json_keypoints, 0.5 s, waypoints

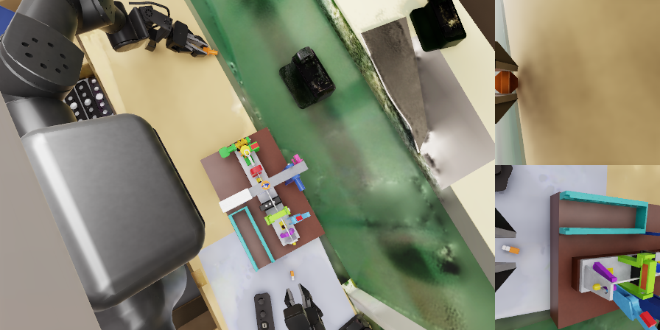R 213 -309 111, 19 55 -81, 98 -8 17, 27. L 332 519 24, 64 -43 -64, 57 82 1, 23. Camera 192 -67 973, 8 16 -98, 88 -48 0
{"right": {"points": [190.2, -375.4, 208.0, 189.7, -307.2, 106.6, 235.4, -310.8, 114.6]}, "left": {"points": [255.4, 571.2, 100.3, 344.0, 537.3, 23.7, 319.5, 501.6, 23.4]}}

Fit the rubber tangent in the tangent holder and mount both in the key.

{"right": {"points": [200.7, -366.1, 187.6, 195.1, -316.2, 74.0, 243.5, -286.2, 102.7]}, "left": {"points": [255.5, 571.0, 100.1, 340.4, 531.9, 23.4, 323.2, 506.7, 23.2]}}
